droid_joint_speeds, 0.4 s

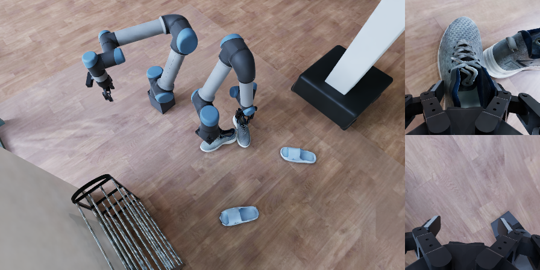R joints -204 -116 117 -89 -89 18, 329 -245 457, -3 2 -100, -67 -75 0, 85. L joints -27 -64 143 -149 -117 106, -262 355 88, 47 27 -84, 74 -64 21, 67. Camera 586 734 1582, -34 -31 -89, -68 73 0

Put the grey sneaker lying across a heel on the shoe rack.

[0.00, 0.00, 0.00, 0.00, 0.00, 0.00, 0.00, -0.24, -0.34, -0.03, 0.31, -0.05, -0.15, 0.69]
